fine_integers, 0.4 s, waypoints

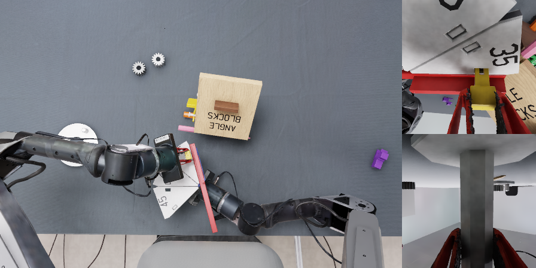R 266 68 79, 50 80 -33, -85 53 0, 24. L 316 46 202, 12 -49 -86, 97 23 0, 21. Camera 279 0 995, 11 1 -99, -2 -100 -1
26587,6778,7947,-9514,17172,6776,2386,31603,4630,20219,16626,21076,-4527,2122

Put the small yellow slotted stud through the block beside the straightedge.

26551,6633,7747,-9613,17278,6786,0,31481,4533,19531,16757,20995,-4714,0
